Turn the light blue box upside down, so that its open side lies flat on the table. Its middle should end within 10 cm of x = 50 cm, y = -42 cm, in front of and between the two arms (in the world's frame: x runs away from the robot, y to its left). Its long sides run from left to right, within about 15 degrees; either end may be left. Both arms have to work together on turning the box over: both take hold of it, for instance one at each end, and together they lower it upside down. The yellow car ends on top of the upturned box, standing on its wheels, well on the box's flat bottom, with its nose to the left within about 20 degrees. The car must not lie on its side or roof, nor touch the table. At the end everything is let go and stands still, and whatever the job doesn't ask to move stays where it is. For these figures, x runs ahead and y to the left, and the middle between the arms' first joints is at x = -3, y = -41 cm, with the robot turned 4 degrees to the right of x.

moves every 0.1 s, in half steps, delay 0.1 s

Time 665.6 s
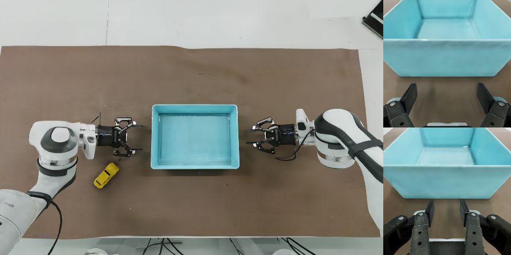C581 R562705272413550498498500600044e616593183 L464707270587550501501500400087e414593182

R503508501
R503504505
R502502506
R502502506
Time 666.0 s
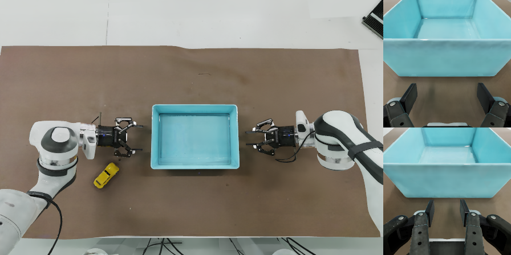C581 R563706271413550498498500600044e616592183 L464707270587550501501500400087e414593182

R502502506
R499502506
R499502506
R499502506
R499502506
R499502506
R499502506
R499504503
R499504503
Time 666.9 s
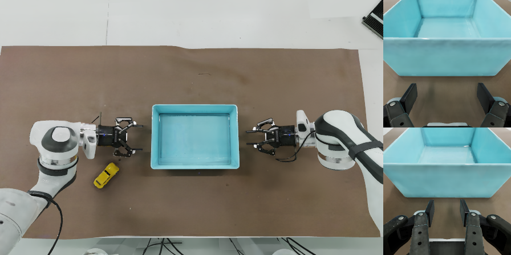C581 R563705272413550499498500600044e616592183 L464707270587550501501500400087e414593182

R498504501
R498504501
R470506502 L529500499
R441506502 L557500502
R429506503 L566502501
R431504502 L563506503
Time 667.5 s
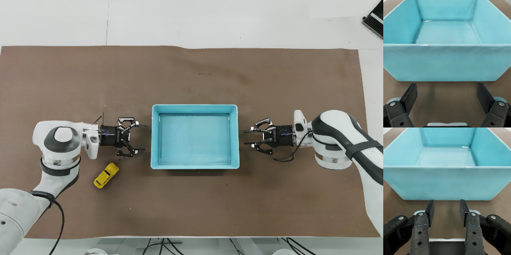C581 R556706272413550499498499600044e614593183 L470706270588548500500500400087e415593182

R443500498 L553508502
R453494496 L546506503499500506500
R455490492497498502500 L546502500499502506500
R447484483497496502500 L557496495498504504500
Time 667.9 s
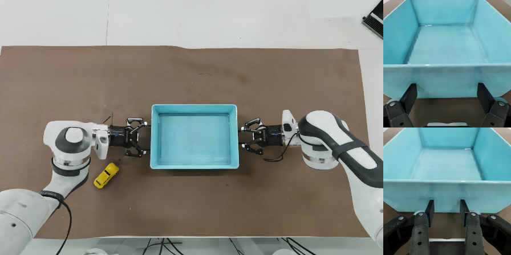C581 R552706272414551499498499600044e612593183 L474706270588548501500501400088e417593182

R431480477496494505500 L571492490497506502500
R417476472496492505500 L586490484496510501500
R416474470496492505500 L588488480496510501500
R416462470496492505500 L588476480496510501500
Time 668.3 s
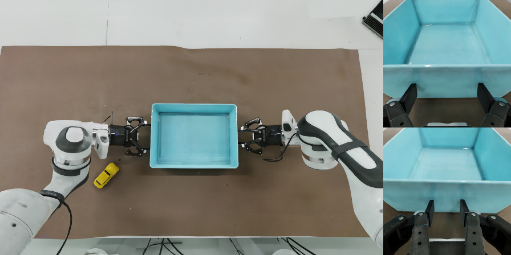C581 R552706272414551499498498600044e612593183 L474707271587549501501502400088e417593182

R417450468496492505500 L587464478496510501500
R417432468496490508500 L587446478494510499500
R416414463496490508500 L587432474494510499500
R415420462494488509500 L586436470494510499500
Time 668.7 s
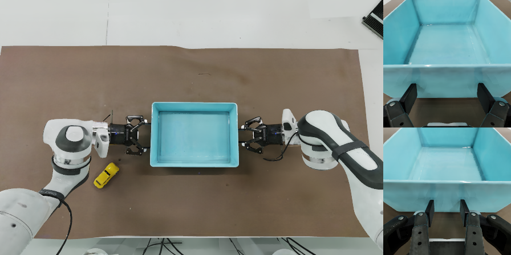C581 R552704274415552501500497600044e612592182 L475704273587549502500503400088e416593182

R414430457494488509500 L585444465493510500500
R414444453491486508500 L586456462492510498500
R415454452491486508500 L586464460492510498500
R417460450491486508500 L586470460492510498500
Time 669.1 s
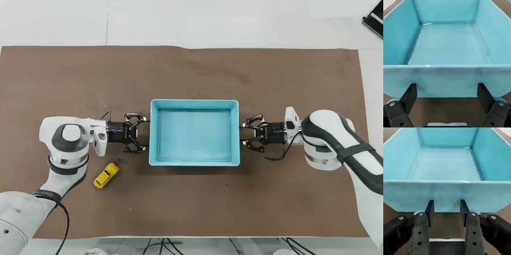C581 R552701275415552502500496600044e612591180 L474701274587549502500504400088e416592181

R415460452491488508500 L586470460492510498500
R415460452491488508500 L586470460492510498500
R415460452491488508500 L586470460492510498500
R415444452474488508500 L586454460474510498500
R415430452458488510500 L585440458460510498500
R415418454446488510500 L586426460446510496500
R414412460440488512500 L587418464441510492500
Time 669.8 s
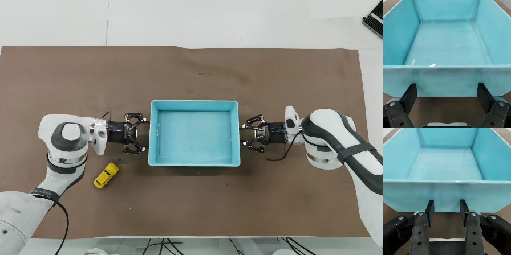C581 R552698273414552496500509600044e612591180 L474699272586550496500491400088e416592181

R414418464439488513500 L585422468440508491500
R412428468439488513500 L584432471439506489500
R413440473438490516500 L585444475439506489500
R412450475437492517500 L584450478439504489500
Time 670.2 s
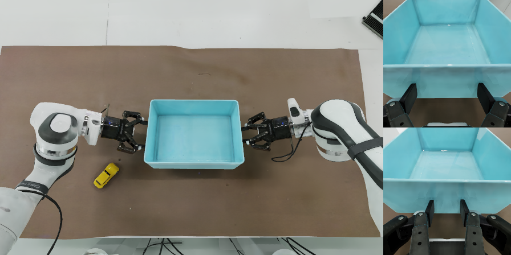C581 R551688272412544482500538593044e614593183 L474689270590541483500462407088e414593183

R414454477437494517500 L586454480439504489500
R412456478437494517500 L586456480439502489500
R412454478439496518500 L586456480439500489500
R411452481440498519500 L585454482439498486500
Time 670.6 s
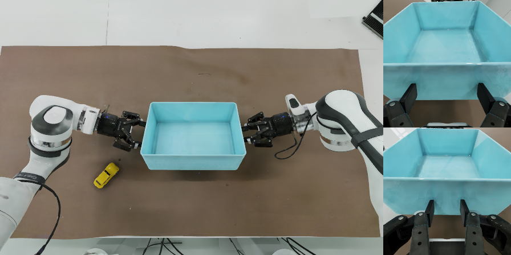C581 R550685271410535475500559581044e615596187 L473686269591533476500441419088e413596187

R413450483440502519500 L586452484441494485500
R410448487442506521500 L586454487441492482500
R410450487442508521500 L586458484443490484500
R410452487443510520500 L586462484441488485500
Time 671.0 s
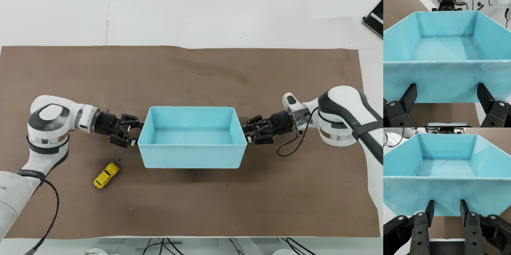C581 R549681271406521473500580560044e617599191 L473681270596518477500421439088e411598189

R410456487442510518500 L586466480442488487500
R410460482443512515500 L587468474440486488500
R409462478443512515500 L586472470442486489500
R409466473443514513500 L585474465442486489500
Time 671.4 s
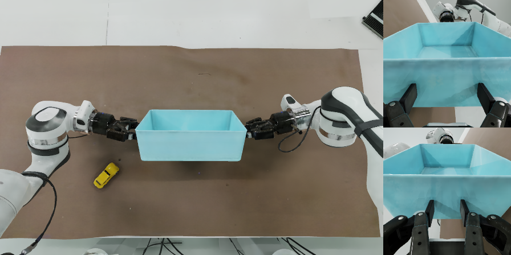C581 R548679273403509479500592538044e618600192 L472678273599506485500408461088e410598190

R409468471445514512500 L586476462443486491500
R408470466445514509500 L585474458442486494500
R408468462447514508500 L586472455443486495500
R407466457447514505500 L586470452444484497500
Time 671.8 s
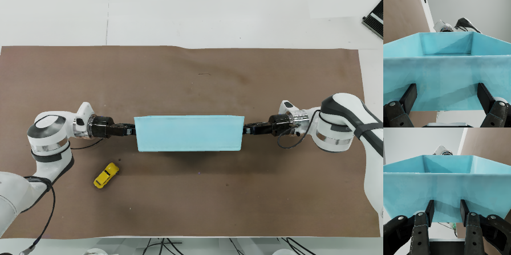C581 R546679276400501490500599513044e618599191 L471679274600500497500401486088e410597188

R409466453448512502500 L587470450444484497500
R409466449448512499500 L589472446446486499500
R409468446450512498500 L587474442444486500500
R410470443449512496500 L587476442445488502500
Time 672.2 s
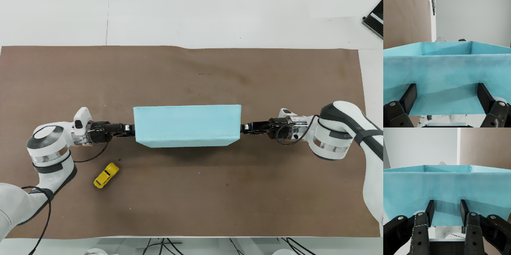C581 R545679277400501502501600491044e617596188 L470679275600500510499400507088e409594184

R410474441451510495500 L587480442443488503500
R412476439449510494500 L584482442443488503500
R413480441448508492500 L584486442445490504500
R413482441450508491500 L584488442445490504500
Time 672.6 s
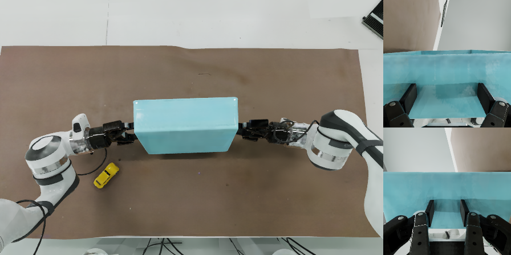C581 R544680277401507514502593464044e615592182 L469680275597507523498406534088e409589176

R413484441450506491500 L584490442443492505500
R413486441449506489500 L582492443444492507500
R413486441450504488500 L582494443444494507500
R413488441450502488500 L582496443444494507500
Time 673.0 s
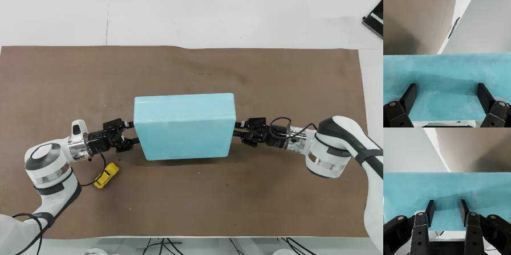C581 R543682277404517520503583444044e613589177 L468682274594516530497416554088e410586171

R413490441450500488500 L582498443444496507500
R412492439449498489500 L582500443442498508500
R413494438448494488500 L584500442441502507500
R412496437446492489500 L584500442440504505500
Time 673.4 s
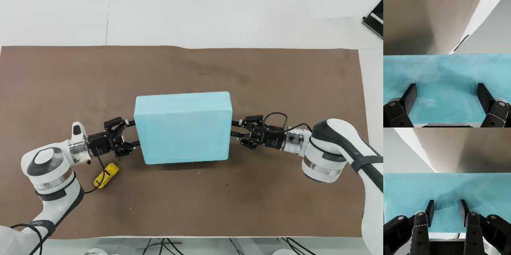C581 R542686277408531522503564423044e610587173 L467687274589531532495435576088e410584166

R412498439446490489500 L583502445440506505500
R411498445446488489500 L581502449440506505500
R411498449445488492500 L583504455440508505500
R412500457445488492500 L582506460440508505500
